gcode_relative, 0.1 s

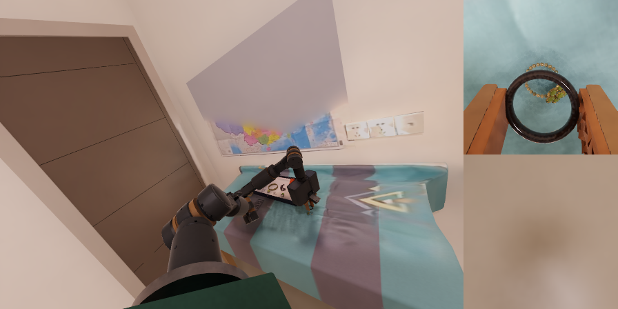R 515 -419 -253, 54 1 -84, -2 -100 -2, 72. L 492 573 51, 1 0 -100, -97 -26 -1, 21. Base. Head 77 37. Camera 200 39 609, 11 94 -31, 90 -23 -38

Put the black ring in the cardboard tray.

T2 G91 G1 X0.0 Y0.0 Z0.0 A0.0 B0.0 C0.0 S11.8
